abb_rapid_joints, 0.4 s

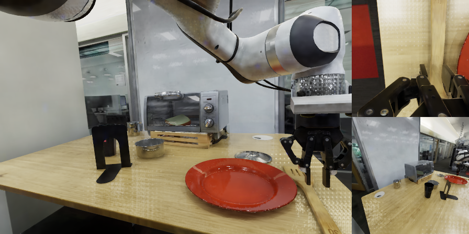R joints -57 67 22 -48 -25 109 -41, 523 -574 42, -11 -2 -99, -5 100 -1, 28. Camera 79 -474 246, 88 46 -13, 45 -89 -7
MoveAbsJ [-56.5,67.4,21.9,-48.4,-25.4,109.4,-41.2], vmax, fine, tool0;
g_MoveTo 27.7;

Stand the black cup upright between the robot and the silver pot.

MoveAbsJ [-58.2,52.6,24.4,-63.2,-24.1,107.0,-36.5], vmax, fine, tool0;
g_MoveTo 45.0;
